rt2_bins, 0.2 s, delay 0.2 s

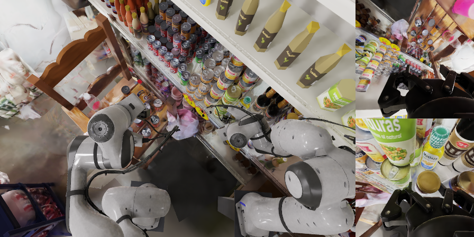R 456 -160 194, 55 -16 -82, -30 -95 -2, 79. L 355 333 525, 48 0 -88, 3 100 2, 89. Camera 72 133 1335, 30 2 -95, 8 -100 0

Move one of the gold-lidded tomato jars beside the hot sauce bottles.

0 128 128 128 128 128 128 30 128 128 128 128 128 128 0
